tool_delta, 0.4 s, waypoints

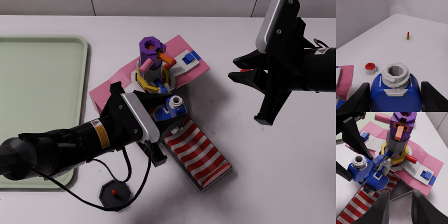R 105 585 350, -67 64 38, 37 -17 92, 18. L -2 681 332, 84 24 48, 50 -2 -87, 42. Camera 864, -1 90 43, 100 1 0

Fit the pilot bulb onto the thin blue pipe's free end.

R500500500500500500501 L497502500499499500490
